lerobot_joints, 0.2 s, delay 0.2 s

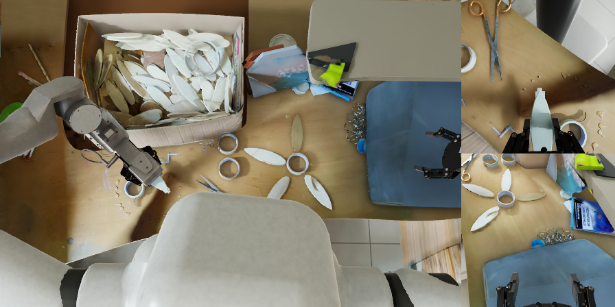R joints 51 112 -84 -101 44 -26 51, 284 -408 152, 36 61 -71, 93 -33 18, 69. L joints -95 64 127 -109 -18 -12 -60, 244 191 54, -33 -37 -87, -74 67 0, 29. Camera 52 6 1021, 25 0 -97, 1 -100 0
{"right_j1.pos": 51.4, "right_j2.pos": 111.7, "right_j3.pos": -84.4, "right_j4.pos": -101.1, "right_j5.pos": 44.3, "right_j6.pos": -25.7, "right_j7.pos": 50.9, "right_grip.pos": 98, "left_j1.pos": -95.5, "left_j2.pos": 64.0, "left_j3.pos": 127.4, "left_j4.pos": -109.4, "left_j5.pos": -17.7, "left_j6.pos": -11.7, "left_j7.pos": -59.5, "left_grip.pos": 41}

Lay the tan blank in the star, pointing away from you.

{"right_j1.pos": 51.4, "right_j2.pos": 111.7, "right_j3.pos": -84.4, "right_j4.pos": -101.1, "right_j5.pos": 44.3, "right_j6.pos": -25.7, "right_j7.pos": 50.9, "right_grip.pos": 100, "left_j1.pos": -94.7, "left_j2.pos": 61.6, "left_j3.pos": 126.3, "left_j4.pos": -111.4, "left_j5.pos": -20.7, "left_j6.pos": -5.0, "left_j7.pos": -56.4, "left_grip.pos": 0}
